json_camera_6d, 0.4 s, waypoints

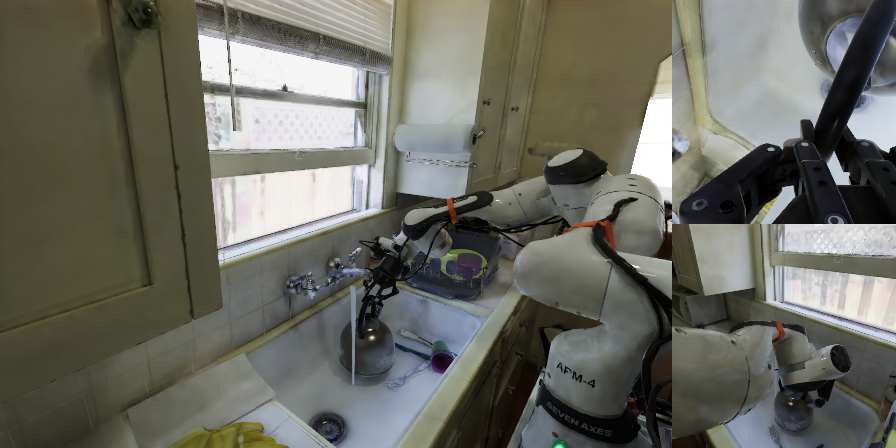R 101 247 1046, -60 79 -14, 80 56 -22, 21. Camera 614, 1 -96 -28
{"arm": {"position": [0.101, 0.247, 1.046], "rotation": [0.091, 0.240, 0.966, 0.798, 0.562, -0.215], "gripper": 0.021}}

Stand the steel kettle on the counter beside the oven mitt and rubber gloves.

{"arm": {"position": [0.185, 0.194, 0.947], "rotation": [0.075, 0.261, 0.962, 0.792, 0.571, -0.216], "gripper": 0.000}}
